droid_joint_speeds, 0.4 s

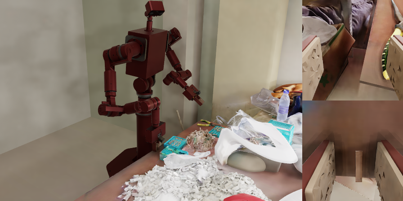R joints 113 -66 -75 -90 20 112 -7, 342 -503 14, 2 0 -100, -12 -99 0, 22. L joints 47 99 2 -90 12 101 -92, 423 59 121, 76 3 -65, 4 -100 0, 37. Base. Head -34 57. Camera 1007 -1874 863, -43 84 -34, 89 45 0

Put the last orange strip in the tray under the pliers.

[-0.01, 0.00, 0.00, 0.01, 0.00, -0.02, -0.01, 0.72, 0.00, 0.00, 0.00, 0.00, 0.00, 0.00, 0.00, 0.51, 0.000, 0.000, 0.000, 0.00, 0.00]
